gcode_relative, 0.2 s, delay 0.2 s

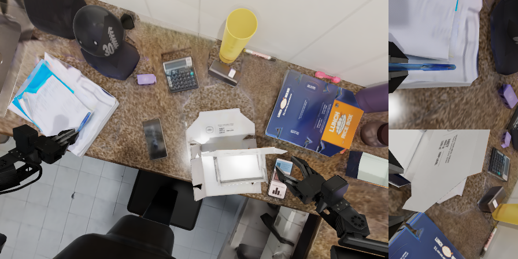R 322 -383 152, 46 51 -73, 73 -68 -2, 56. L 194 379 87, 57 -14 -81, -25 -97 0, 10. Camera 337 -51 724, 1 0 -100, 29 -96 0

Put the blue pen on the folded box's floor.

T1 G91 G1 X0.0 Y0.0 Z0.0 A0.0 B0.0 C0.0 S55.3
T2 G91 G1 X1.2 Y-26.7 Z9.9 A-0.4 B0.1 C-1.4 S0.0
